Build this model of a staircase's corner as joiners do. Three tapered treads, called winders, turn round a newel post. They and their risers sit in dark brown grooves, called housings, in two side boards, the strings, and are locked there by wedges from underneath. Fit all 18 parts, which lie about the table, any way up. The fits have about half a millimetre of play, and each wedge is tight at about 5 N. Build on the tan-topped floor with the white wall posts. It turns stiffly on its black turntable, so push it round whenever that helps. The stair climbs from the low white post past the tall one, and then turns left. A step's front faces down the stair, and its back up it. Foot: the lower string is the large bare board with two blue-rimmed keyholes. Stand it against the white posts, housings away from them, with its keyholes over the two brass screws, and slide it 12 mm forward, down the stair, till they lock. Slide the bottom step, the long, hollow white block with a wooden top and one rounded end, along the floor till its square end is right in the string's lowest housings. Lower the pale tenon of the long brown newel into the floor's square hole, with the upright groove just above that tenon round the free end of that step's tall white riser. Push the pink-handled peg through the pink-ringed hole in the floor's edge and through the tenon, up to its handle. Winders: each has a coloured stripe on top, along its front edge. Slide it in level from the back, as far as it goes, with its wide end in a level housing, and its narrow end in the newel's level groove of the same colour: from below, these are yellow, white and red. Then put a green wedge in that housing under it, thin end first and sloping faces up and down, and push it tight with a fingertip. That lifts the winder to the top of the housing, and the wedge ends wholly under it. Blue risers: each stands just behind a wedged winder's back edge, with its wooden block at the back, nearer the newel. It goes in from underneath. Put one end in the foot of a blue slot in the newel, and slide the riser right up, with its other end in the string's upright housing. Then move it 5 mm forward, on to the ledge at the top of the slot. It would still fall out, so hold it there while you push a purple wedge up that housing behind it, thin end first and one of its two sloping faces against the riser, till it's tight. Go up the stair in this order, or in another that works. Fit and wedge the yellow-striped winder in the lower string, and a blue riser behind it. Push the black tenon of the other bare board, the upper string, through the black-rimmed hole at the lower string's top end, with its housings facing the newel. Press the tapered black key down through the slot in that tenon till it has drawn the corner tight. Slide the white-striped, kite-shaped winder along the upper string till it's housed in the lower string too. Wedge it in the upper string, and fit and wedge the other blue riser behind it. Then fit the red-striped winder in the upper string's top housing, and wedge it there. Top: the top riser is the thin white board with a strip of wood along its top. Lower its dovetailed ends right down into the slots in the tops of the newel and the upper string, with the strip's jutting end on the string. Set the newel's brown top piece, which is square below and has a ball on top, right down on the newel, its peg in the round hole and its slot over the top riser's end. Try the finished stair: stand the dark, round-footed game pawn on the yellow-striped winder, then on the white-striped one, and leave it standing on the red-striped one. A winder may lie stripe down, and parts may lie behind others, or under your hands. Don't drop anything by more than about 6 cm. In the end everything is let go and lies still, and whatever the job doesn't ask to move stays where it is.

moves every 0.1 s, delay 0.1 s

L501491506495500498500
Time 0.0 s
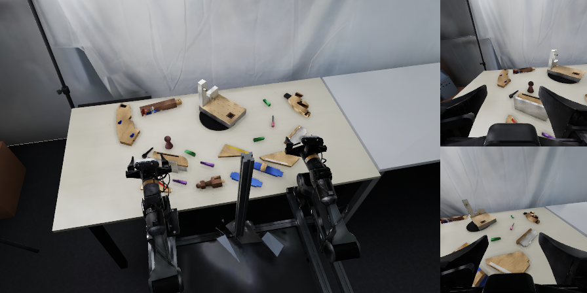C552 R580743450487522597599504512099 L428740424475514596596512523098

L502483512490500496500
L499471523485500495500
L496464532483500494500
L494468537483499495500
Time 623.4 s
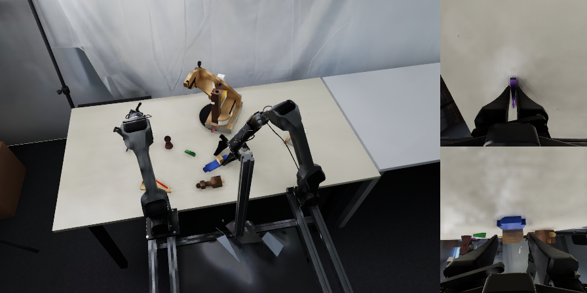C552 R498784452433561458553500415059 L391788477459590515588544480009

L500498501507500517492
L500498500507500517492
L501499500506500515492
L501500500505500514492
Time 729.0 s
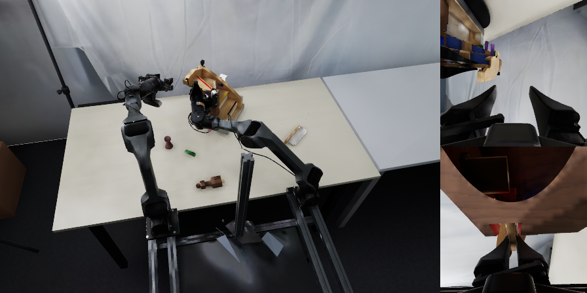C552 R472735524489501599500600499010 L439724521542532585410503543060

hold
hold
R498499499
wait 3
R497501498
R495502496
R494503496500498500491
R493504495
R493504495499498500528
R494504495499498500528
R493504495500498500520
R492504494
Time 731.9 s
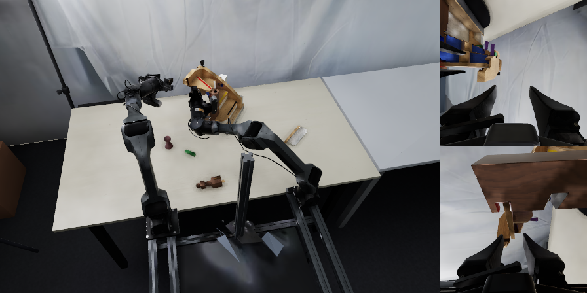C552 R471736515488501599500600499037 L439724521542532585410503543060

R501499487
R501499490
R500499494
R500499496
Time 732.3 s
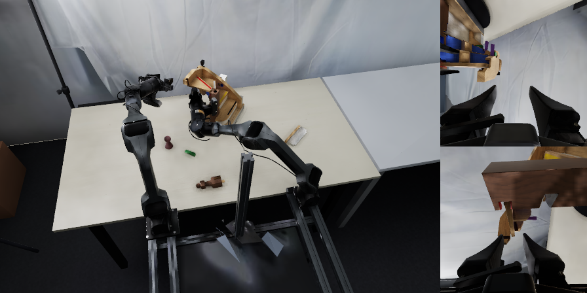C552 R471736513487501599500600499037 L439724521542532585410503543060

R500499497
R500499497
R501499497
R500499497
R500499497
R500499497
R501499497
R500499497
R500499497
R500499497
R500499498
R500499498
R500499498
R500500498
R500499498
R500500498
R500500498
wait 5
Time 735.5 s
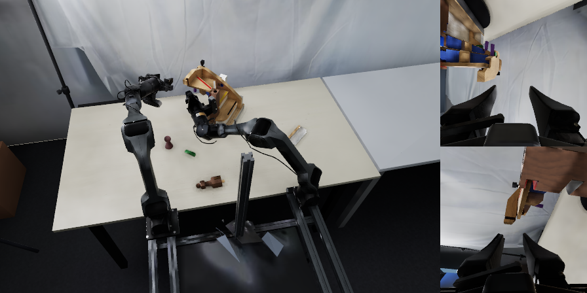C552 R464733501461499592520598509037 L439724521542532585410503543060

R484510471500481485500
R482513472500482484500
R479515476500482484500
R476517479501483483500
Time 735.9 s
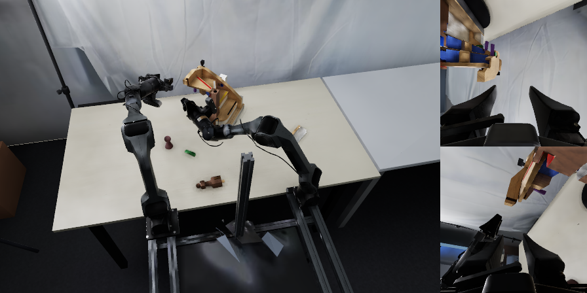C552 R459736492443507582533593515037 L439724521542532585410503543060

R476518480501483482500
R478518481502483481500
R480518481502484481500
R481517482503484482500
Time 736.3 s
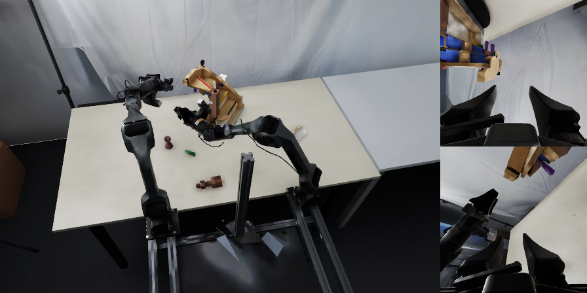C552 R452743485431519570548585524037 L439724521542532585410503543060

R484515483504484482500
R486516484504484482500
R490518484504485482500
R492518484504485482500
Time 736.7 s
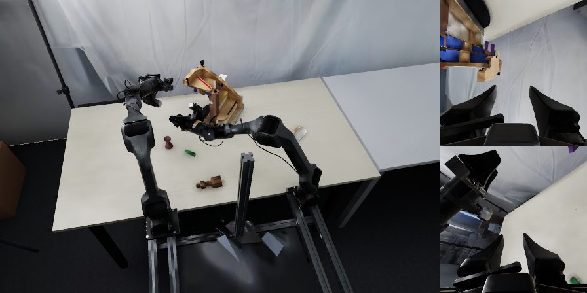C552 R448748479424531557558573537037 L439724521542532585410503543060

R494519485504485482500
R496519485504485482500
R499519487505485482500
R502520488505486481500
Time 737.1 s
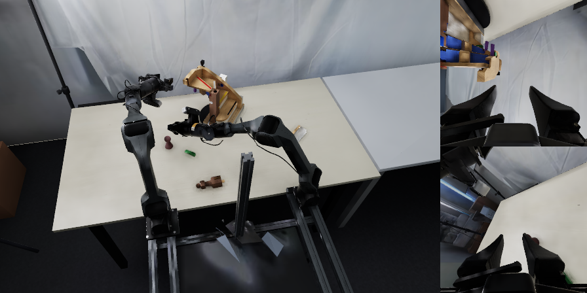C552 R446755472423545545563559550037 L439724521542532585410503543060

R505521489505486481500
R507521490505487481500
R509520491505487481500
R512520493505488480500
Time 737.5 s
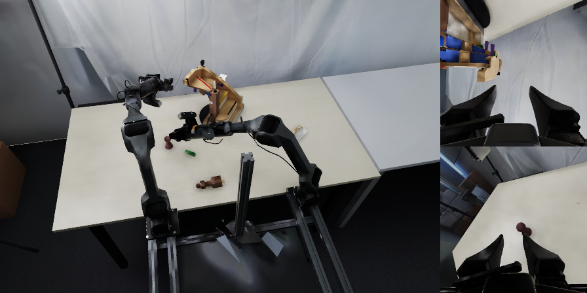C552 R449762467427558536565542564037 L439724521542532585410503543060

R515520495505489480500
R517520497505490480500
R519519498504490480500
R520518499504489480500
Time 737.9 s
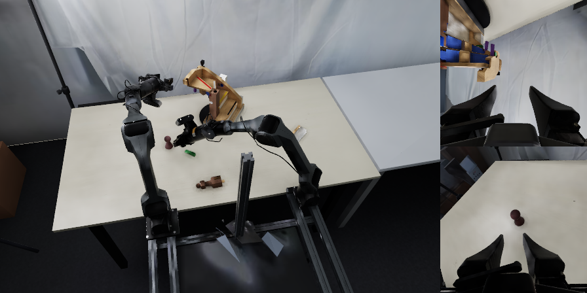C552 R454768465437572530562523575037 L439724521542532585410503543060

R523517500505488480500
R523517501504489481500
R517512502503493486500
R513511503502495489500
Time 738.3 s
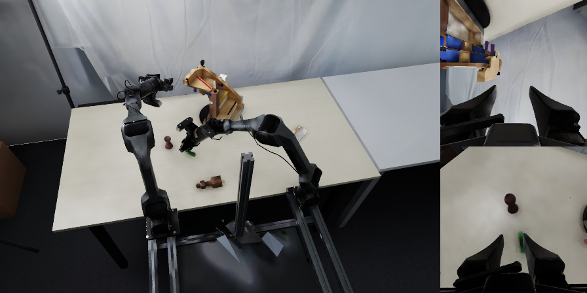C552 R460773464448581527556509582037 L439724521542532585410503543060

R509511504502496490500
R508513505502496491500
R506511504501497493500
R503511504500499496500
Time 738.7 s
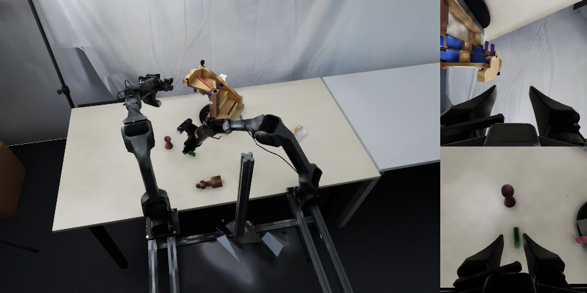C552 R464776464455585526551500586037 L439724521542532585410503543060

R500510504
R498511505
R497511505
R496510506
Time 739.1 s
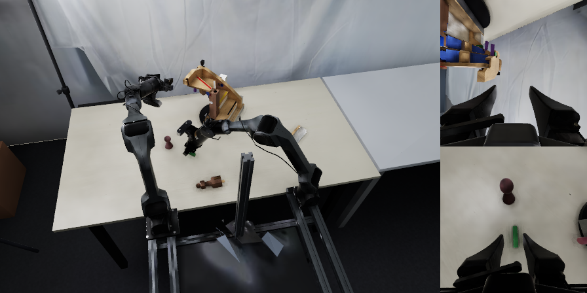C552 R464778464457586526551499586037 L439724521542532585410503543060

R496507505
R497504505
R498502505
R498502504
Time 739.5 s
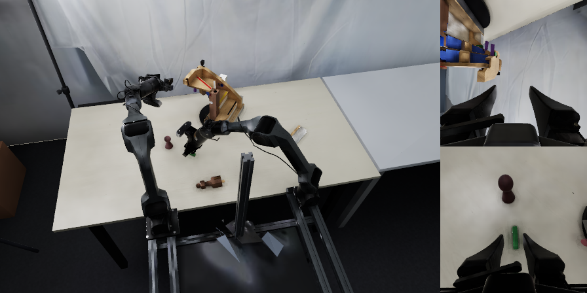C552 R463780465457587526551499586037 L439724521542532585410503543060

R498502504
R498502504
R498502504
R498502504
R499501504
R499501503
R499501503
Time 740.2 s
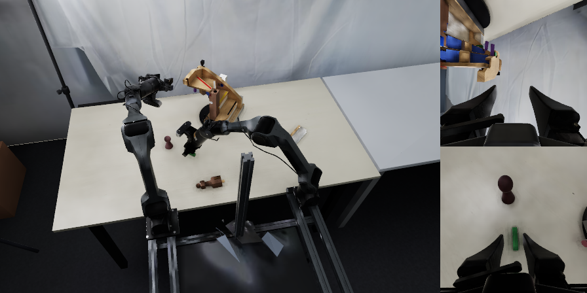C552 R463780465457586526551499586037 L439724521542532585410503543060

R499501503
R499501503
R499501503
R499501502
R500501502
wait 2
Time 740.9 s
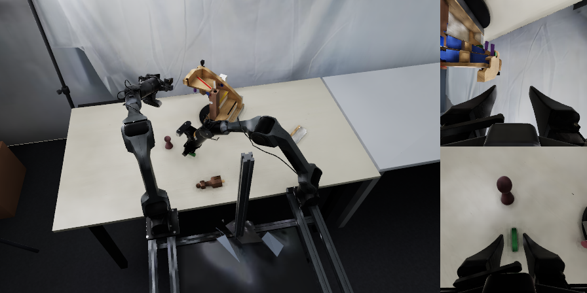C552 R463780466457586526551499586037 L439724521542532585410503543060

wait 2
R497506502
R493511503
R492514504
R493513504
R494510503
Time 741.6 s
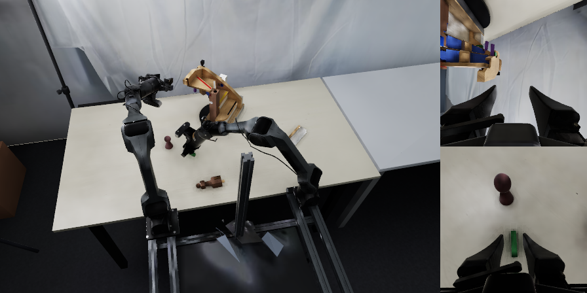C552 R461784467458587526551499586037 L439724521542532585410503543060

R495508503
R495506503500500500500
R496506503
R496506502
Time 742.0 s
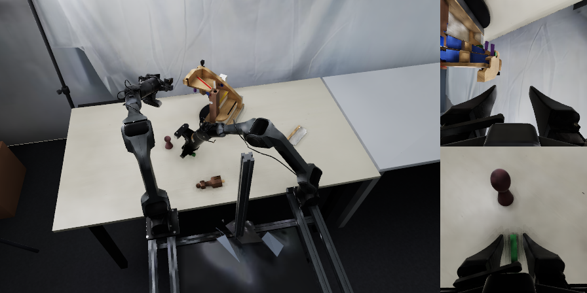C552 R460787468457587526551499586037 L439724521542532585410503543060

R497507502
R498505501
R499502501
hold
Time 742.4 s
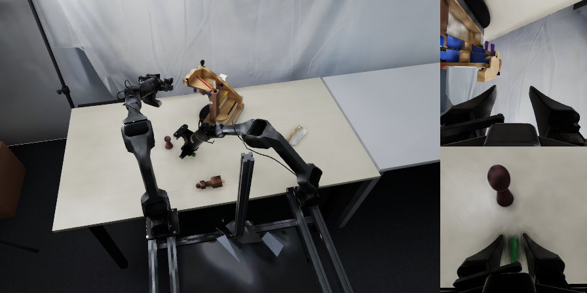C552 R459789469458587526551499586037 L439724521542532585410503543060

hold
hold
hold
R500500499500500500464
R500500499500500500464
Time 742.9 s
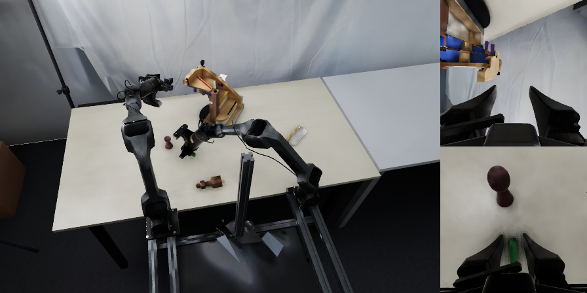C552 R459789469458587526551499586029 L439724521542532585410503543060

R500500499499500500479
R500500499499500500490
R500500500500500500490
R500500500500500500490
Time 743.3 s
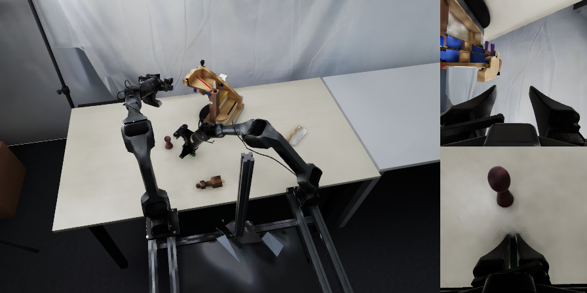C552 R458789469457587526551499586011 L439724521542532585410503543060

R500490500 L493494489500500500470
R500480500499502500490 L486488477501500500470
R501481499 L487488478501500500484
R501477501498504502490 L487484473
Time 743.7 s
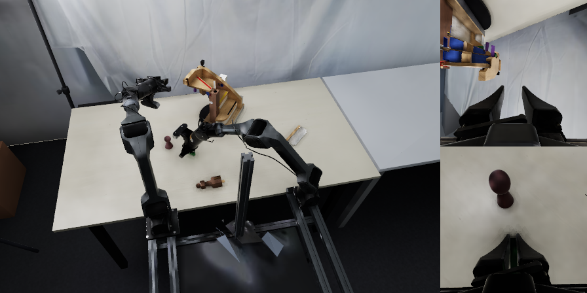C552 R458786469458587526551499586011 L434723517541532585409504542031

R501475503496507504490 L487483468
R501474505495509505490 L487483462
R501480503496507504490 L491487472
R501477504494510506490 L501482472503501506500
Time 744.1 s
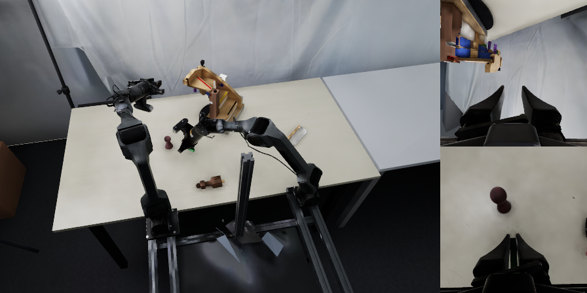C552 R458780471456586526557504582011 L429718507541531586409505541031

R501474506491513508490 L509475469506500509500
R501472507490515509490 L519468471509499511500
R501472507491514509490 L523465478511498513500
R501474505491513508490 L525465483511497513500
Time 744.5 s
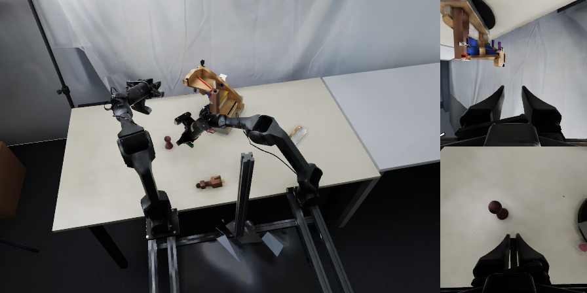C552 R458773474453584526567515573011 L435709498538528588410493542031

R500481502494508505490 L516476490508497508500
R501481502494508505490 L515476488508496507500
R501480502493509506490 L516474484510496508500
R502476504492511507490 L520469480512495510500
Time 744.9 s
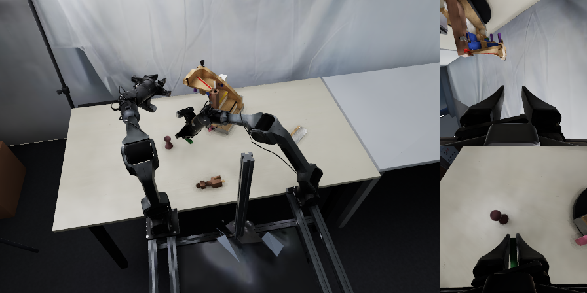C552 R458768475450583525572523565011 L441701493534523591410480538031

R501480503493508506490 L514475485509496508500
R501480502493508506490 L512476482509496507500
R502479502493509506490 L512476478509495507500
R502476503492510507490 L515472472511495509500
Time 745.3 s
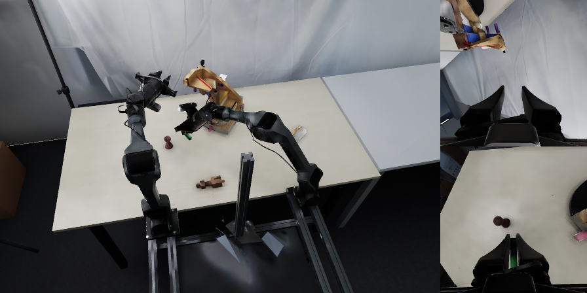C552 R458763477448582525577532555011 L447693487529516594411469533031

R501480502494508506490 L510477480509496506500
R502479502493508506490 L507479477509495506500
R502478501492508507490 L507479472509494506500
R503474502491510508490 L508476466511494507500
